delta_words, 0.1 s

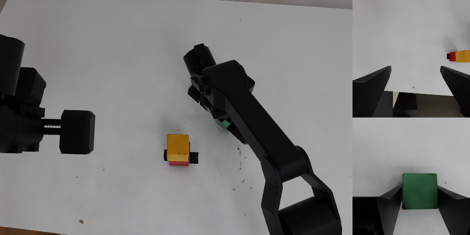R 131 633 315, 32 92 23, 67 -5 -74, 44. L -212 436 184, 2 93 37, 100 0 -4, 86. Camera 660, 0 90 44, 100 0 0

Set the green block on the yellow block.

R left 3 up 10 near 4 ccw 2 close 44 L right 0 tipaway 0
